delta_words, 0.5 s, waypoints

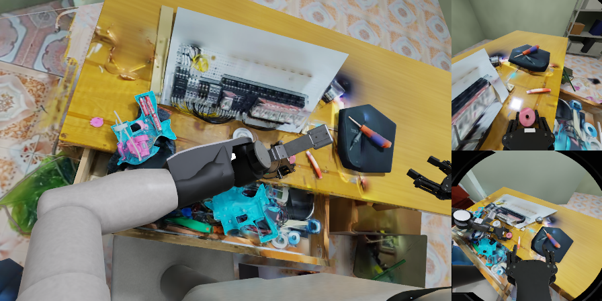R 589 444 154, -37 59 72, 90 3 44, 70. L 396 682 229, 71 64 29, 38 0 -93, 43. Camera 811, 28 91 31, 95 -30 0

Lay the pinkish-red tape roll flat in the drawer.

L up 29 near 1 close 43
